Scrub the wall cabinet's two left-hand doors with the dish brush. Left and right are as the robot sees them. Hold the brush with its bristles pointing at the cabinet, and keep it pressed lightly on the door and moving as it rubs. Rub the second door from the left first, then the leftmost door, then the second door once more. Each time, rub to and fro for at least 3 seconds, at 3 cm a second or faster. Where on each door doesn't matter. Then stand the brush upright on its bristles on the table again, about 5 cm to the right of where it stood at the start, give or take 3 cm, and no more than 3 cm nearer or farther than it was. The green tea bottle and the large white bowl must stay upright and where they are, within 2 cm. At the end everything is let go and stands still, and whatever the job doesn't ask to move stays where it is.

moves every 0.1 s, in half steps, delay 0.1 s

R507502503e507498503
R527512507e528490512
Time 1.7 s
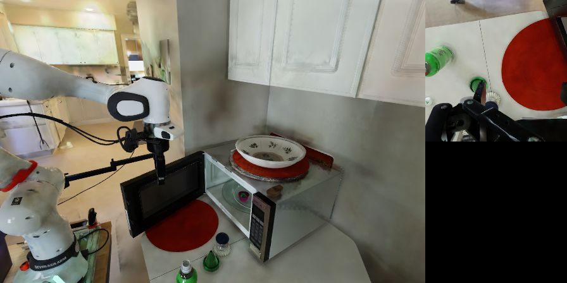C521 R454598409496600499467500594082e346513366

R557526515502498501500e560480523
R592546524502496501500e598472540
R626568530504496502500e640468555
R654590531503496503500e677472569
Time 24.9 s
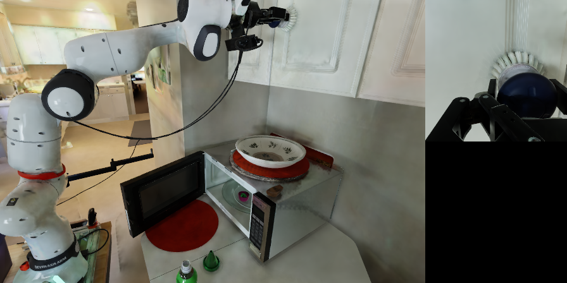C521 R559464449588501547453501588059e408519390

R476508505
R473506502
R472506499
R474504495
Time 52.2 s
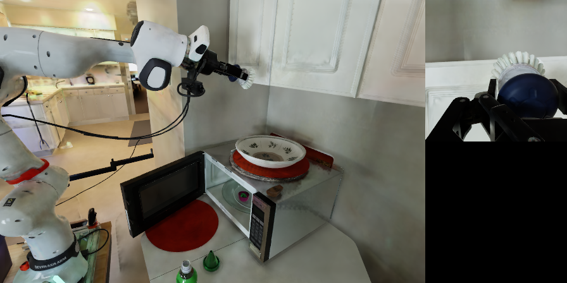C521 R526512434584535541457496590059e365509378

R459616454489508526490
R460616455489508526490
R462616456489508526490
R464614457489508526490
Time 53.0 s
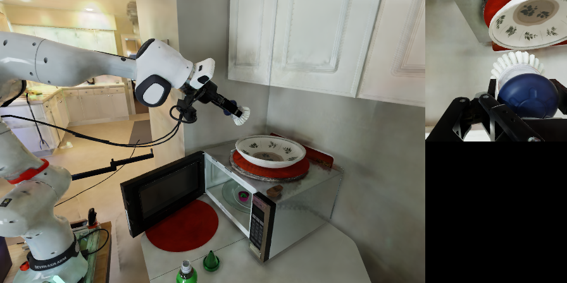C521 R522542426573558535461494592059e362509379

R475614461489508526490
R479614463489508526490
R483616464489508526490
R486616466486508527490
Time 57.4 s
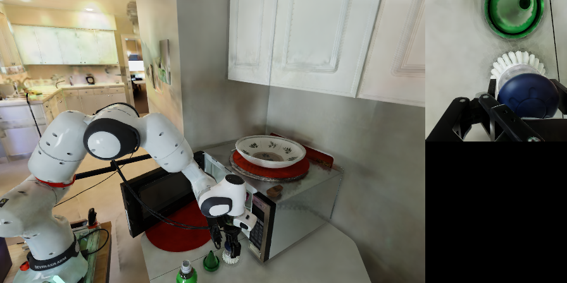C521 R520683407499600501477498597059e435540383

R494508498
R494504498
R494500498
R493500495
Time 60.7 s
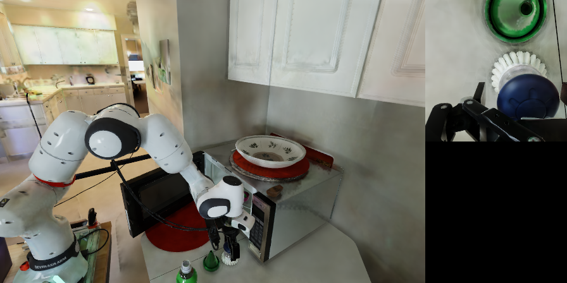C521 R519684406500600500478500597082e435540384

R502484501
R500464500
R500426500
R496392500
R490366502
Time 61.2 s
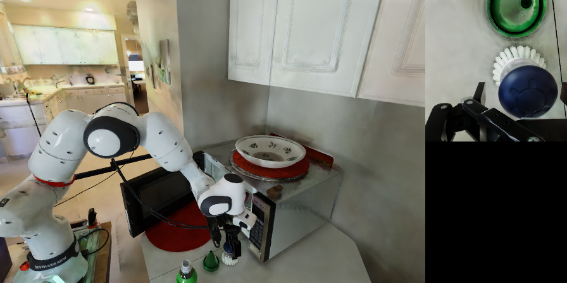C521 R521680406501600499478501597082e434538384

R487354505
R481370505
R476390505
R475434502506498502500
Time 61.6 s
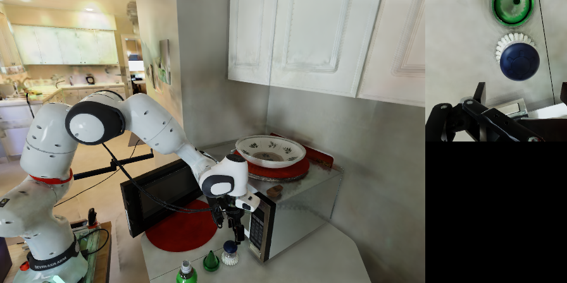C521 R523661406501600497479503598082e426530384

R473468502505498504500
R473492502505498504500
R475502502507496505500
R477502503507496503500
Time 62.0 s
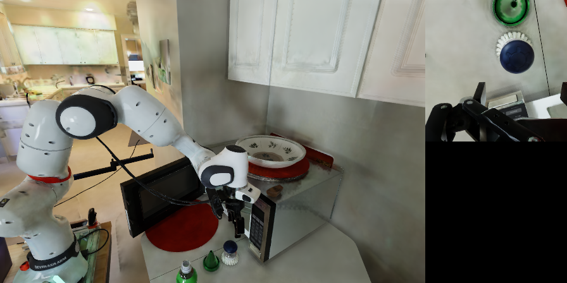C521 R522654406501600497479503598082e422527383

R480500502506498502500
R485496500
R489494500
R496494500
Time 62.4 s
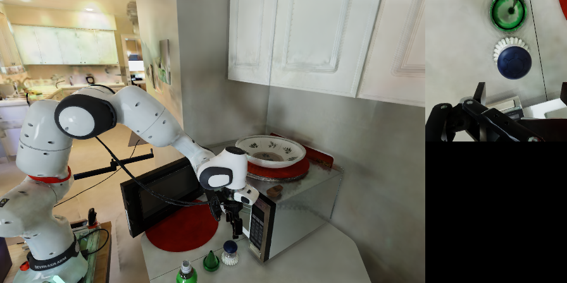C521 R520655406500600499478501598082e422527383

R497496501
hold
hold
R504502500
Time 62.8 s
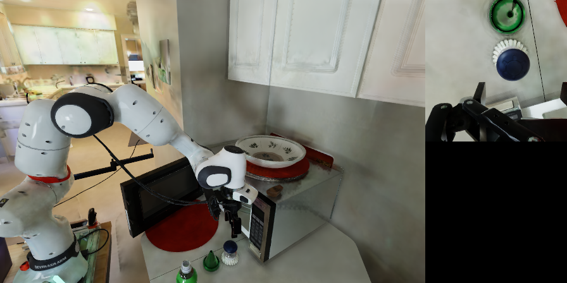C521 R519654406500600499478500597082e421526382

R504502500
R504502500
R504502500
R504502500
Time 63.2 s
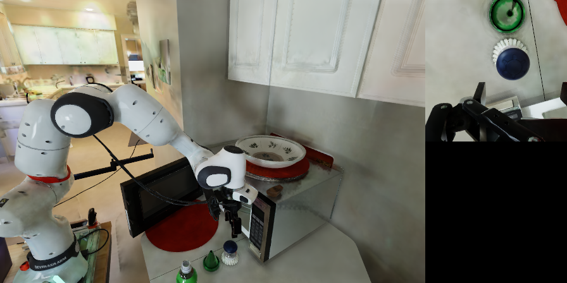C521 R519654406500600500478500597082e421526382

hold
hold
hold
hold
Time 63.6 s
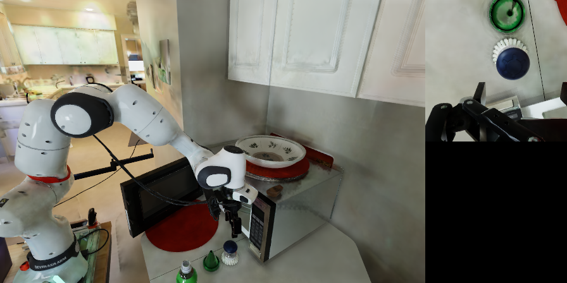C521 R519654406500600500478500597082e421526382

hold
hold
hold
hold
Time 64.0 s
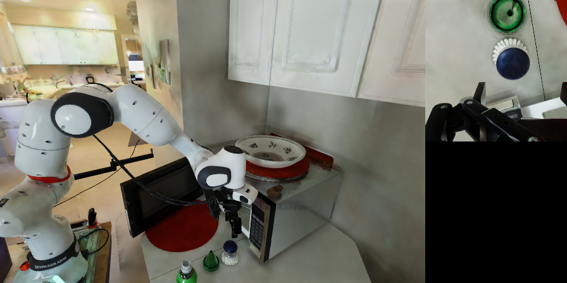C521 R519654406500600500478500597082e421526382

hold
hold
hold
hold
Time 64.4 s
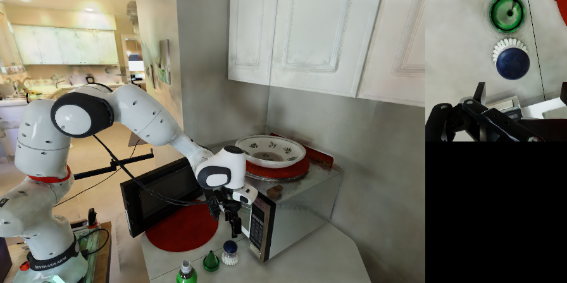C521 R519654406500600500478500597082e421526382

done
